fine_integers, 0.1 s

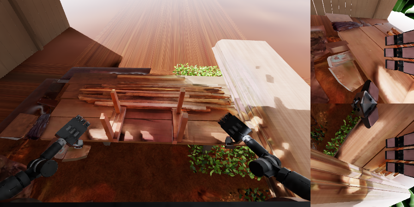R 649 -498 131, 29 51 -81, 91 -40 8, 70, tips -29 90 162, -16 162 187, -20 187 165, -19 205 135. L 633 500 126, 25 -48 -84, -92 -39 -5, 69, tips -27 -96 159, -15 -169 179, -23 -191 154, -22 -209 125. Base. Camera 110 -1 989, 69 -1 -73, 0 -100 0
64913,-49809,13073,-22850,-15388,-7943,6995,-2924,8987,16227,-1575,16212,18720,-2021,18729,16466,-1926,20482,13519,63325,50022,12635,23064,-15521,7112,6948,-2677,-9621,15927,-1526,-16890,17871,-2285,-19130,15438,-2222,-20929,12544,0,0,0

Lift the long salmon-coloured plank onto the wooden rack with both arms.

64908,-49798,13076,-22850,-15380,-7943,6960,-3009,8920,16314,-1627,16157,18672,-2079,18671,16421,-1971,20434,13485,63344,50010,12620,23060,-15524,7091,6937,-2762,-9556,16012,-1576,-16834,17830,-2231,-19191,15479,-2182,-20976,12573,896,468,-24
